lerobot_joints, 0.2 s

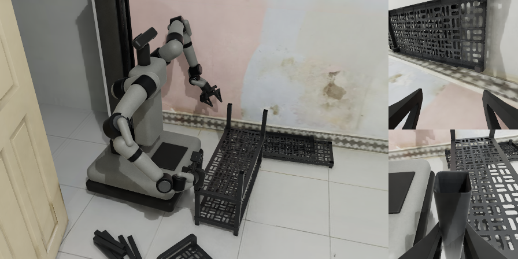R joints -26 80 -56 -94 48 -37 -69, 323 -226 346, -2 93 -36, 100 -1 -8, 22. L joints -42 103 -97 -104 -13 -2 17, 202 459 284, 58 3 -81, -81 -3 -58, 66. Camera 732 -1462 1451, -27 78 -56, 94 33 0
{"right_j1.pos": -26.2, "right_j2.pos": 80.4, "right_j3.pos": -56.1, "right_j4.pos": -94.1, "right_j5.pos": 48.5, "right_j6.pos": -36.5, "right_j7.pos": -69.1, "right_grip.pos": 24, "left_j1.pos": -42.2, "left_j2.pos": 103.1, "left_j3.pos": -96.6, "left_j4.pos": -104.4, "left_j5.pos": -13.0, "left_j6.pos": -2.3, "left_j7.pos": 16.8, "left_grip.pos": 73}

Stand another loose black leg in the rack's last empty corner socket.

{"right_j1.pos": -25.6, "right_j2.pos": 79.9, "right_j3.pos": -56.0, "right_j4.pos": -93.5, "right_j5.pos": 48.1, "right_j6.pos": -36.7, "right_j7.pos": -68.9, "right_grip.pos": 9, "left_j1.pos": -42.2, "left_j2.pos": 103.1, "left_j3.pos": -96.6, "left_j4.pos": -104.4, "left_j5.pos": -13.0, "left_j6.pos": -2.3, "left_j7.pos": 16.8, "left_grip.pos": 73}
